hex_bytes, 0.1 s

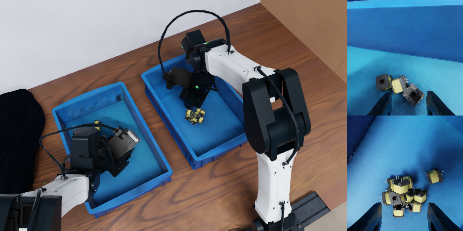R 50 742 518, -17 98 12, 45 -3 89, 38. L -141 780 384, 42 62 67, 68 28 -68, 32. Camera 834, 0 85 53, 100 0 0

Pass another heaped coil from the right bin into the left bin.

7C77EC8448147E180996F800800800800800800A68
